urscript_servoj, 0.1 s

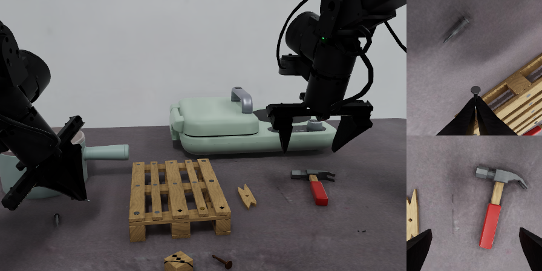R joints 17 98 75 -47 6 17, 375 -207 94, 34 1 -94, -1 -100 -1, 87. L joints -13 92 56 -34 23 -76, 317 168 58, 22 -44 -87, 82 -40 41, 2. Camera -227 59 315, 94 -13 -30, -13 -99 0
servoj([0.2883, 1.7149, 1.3106, -0.8208, 0.0973, 0.2883]) # right
rq_move(3) # right
servoj([-0.2187, 1.6125, 0.9730, -0.5983, 0.3931, -1.3217]) # left
rq_move(249) # left

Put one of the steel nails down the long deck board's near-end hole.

servoj([0.2929, 1.7194, 1.3130, -0.8202, 0.1047, 0.2879]) # right
rq_move(0) # right
servoj([-0.2424, 1.5860, 0.9435, -0.5258, 0.4428, -1.1676]) # left
rq_move(255) # left
